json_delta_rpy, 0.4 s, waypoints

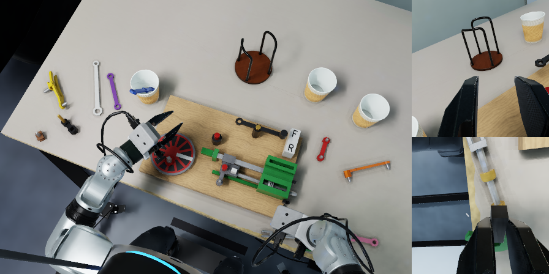R 215 -209 69, 1 13 -99, 100 0 1, 10. L 314 147 159, 92 -38 -9, -39 -88 -25, 29. Camera 61 -52 944, 30 14 -94, 43 -90 0

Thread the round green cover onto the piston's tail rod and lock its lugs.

{"right": {"position": {"x": 6.6, "y": 66.0, "z": 35.6}, "rotation": {"roll": 27.2, "pitch": 2.9, "yaw": -6.3}, "grip": 0.00}, "left": {"position": {"x": 0.1, "y": 0.0, "z": 0.2}, "rotation": {"roll": 0.0, "pitch": 0.1, "yaw": 0.0}, "grip": 0.37}}
